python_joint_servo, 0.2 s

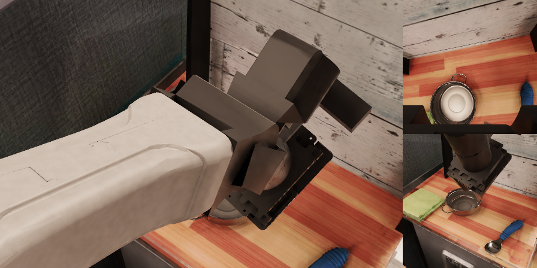R joints -4 68 42 -30 -7 9, 268 10 89, 56 8 -83, -13 -97 -18, 39. Camera -5 -131 587, 49 37 -79, 60 -80 0
arm.servo_j([-0.063, 1.192, 0.739, -0.531, -0.116, 0.161])
arm.gripper.move(0.039)

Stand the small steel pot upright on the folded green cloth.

arm.servo_j([-0.086, 1.213, 0.654, -0.446, -0.170, 0.203])
arm.gripper.move(0.035)
